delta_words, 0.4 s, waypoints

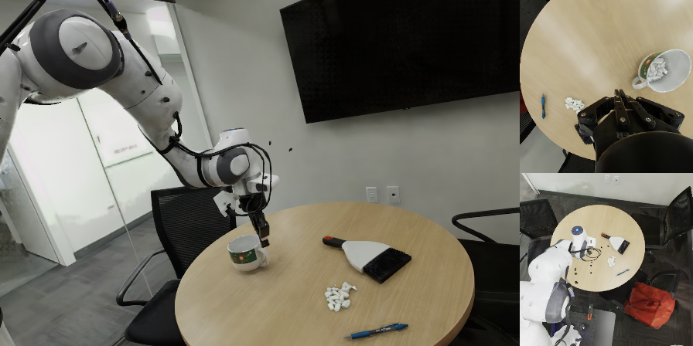R -84 417 807, 2 100 2, -30 -1 96, 6. Camera 560, -6 25 97, 97 23 0

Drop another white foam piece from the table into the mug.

R left 74 down 16 away 114 tipnear 1 cw 10 tipleft 1 close 6
